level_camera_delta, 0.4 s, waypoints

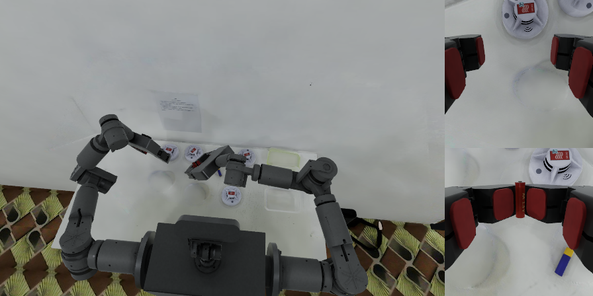R -121 1215 649, -42 83 37, 67 0 74, 2. L -313 1173 691, 14 95 27, 89 -1 -46, 106. Camera 1271, 1 85 53, 100 -1 0

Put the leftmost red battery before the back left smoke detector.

R500508500500499501498 L500500500500500500500
